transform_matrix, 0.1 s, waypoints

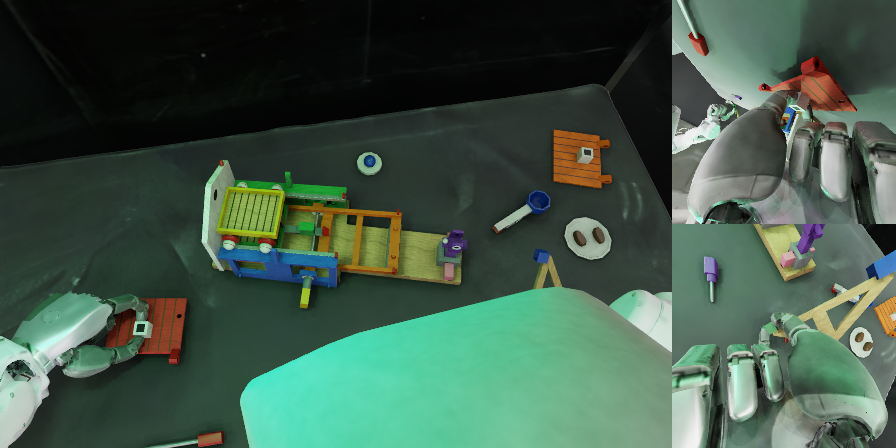R 271 -230 49, 60 58 -55, 71 -7 70, 13, tips -42 -84 195, -42 -104 195, -25 -78 97, -5 -81 91, 14 -86 82. L 380 319 42, 4 -44 -90, 99 -13 11, 17, tips -44 81 193, -44 108 194, -27 76 99, -5 78 94, 13 84 84. Camera 159 60 799, 41 -7 -91, -17 -98 0
right matrix: -0.373 0.707 0.600 0.271 0.810 -0.067 0.582 -0.230 0.452 0.704 -0.548 0.049; gripper: 0.013; thumb: -0.042 -0.084 0.195; index: -0.042 -0.104 0.195; middle: -0.025 -0.078 0.097; ring: -0.005 -0.081 0.091; little: 0.014 -0.086 0.082
left matrix: 0.166 0.985 0.040 0.380 0.887 -0.131 -0.444 0.319 -0.432 0.110 -0.895 0.042; gripper: 0.017; thumb: -0.044 0.081 0.193; index: -0.044 0.108 0.194; middle: -0.027 0.076 0.099; ring: -0.005 0.078 0.094; little: 0.013 0.084 0.084

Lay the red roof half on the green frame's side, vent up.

right matrix: -0.620 0.578 0.530 0.279 0.728 0.172 0.664 -0.220 0.293 0.797 -0.528 0.052; gripper: 0.000; thumb: -0.043 -0.083 0.195
left matrix: 0.160 0.986 0.044 0.380 0.887 -0.124 -0.445 0.319 -0.433 0.111 -0.894 0.043; gripper: 0.002
